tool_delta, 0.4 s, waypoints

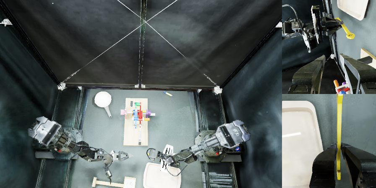R 160 1201 131, -22 97 11, 29 -4 96, 6. L -32 1104 136, 97 25 0, -25 96 13, 27. Camera 1249, 2 90 43, 100 -2 0

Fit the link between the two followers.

R508494492501502501494 L500500500500500500501
